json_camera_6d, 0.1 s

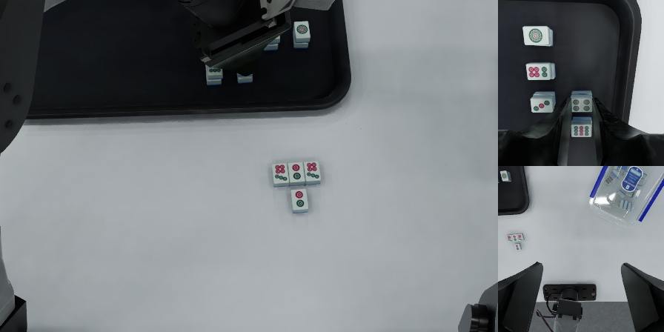R 270 -172 533, -1 -6 100, 100 1 1, 87. L -1 -123 809, 55 32 77, 8 90 -43, 22. Camera 717, 1 -43 -90
{"right": {"position": [0.270, -0.172, 0.533], "rotation": [0.013, -0.998, -0.060, 1.000, 0.013, 0.007], "gripper": 0.087}, "left": {"position": [-0.001, -0.123, 0.809], "rotation": [0.829, -0.298, -0.473, 0.079, 0.900, -0.428], "gripper": 0.022}}

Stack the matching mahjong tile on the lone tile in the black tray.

{"right": {"position": [0.269, -0.172, 0.533], "rotation": [0.014, -0.998, -0.060, 1.000, 0.013, 0.007], "gripper": 0.087}, "left": {"position": [-0.001, -0.123, 0.809], "rotation": [0.829, -0.303, -0.471, 0.079, 0.896, -0.437], "gripper": 0.036}}
